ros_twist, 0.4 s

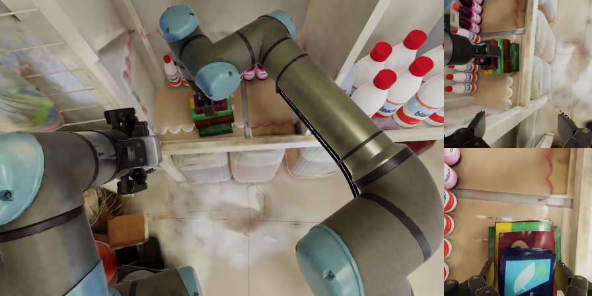R 571 237 569, 2 -10 -99, -97 -24 0, 75. L 339 318 774, 44 -1 -90, -88 -22 -43, 88. Camera 177 108 1241, 35 11 -93, 12 -99 -7

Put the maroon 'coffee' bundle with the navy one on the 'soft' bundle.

right_twist: {linear: {x: -0.046, y: -0.007, z: 0.154}, angular: {x: 0.03, y: -0.28, z: 0.00}}
right_gripper: {position: 0.087}
left_twist: {linear: {x: 0.000, y: 0.000, z: 0.000}, angular: {x: 0.00, y: 0.00, z: 0.00}}
left_gripper: {position: 0.088}
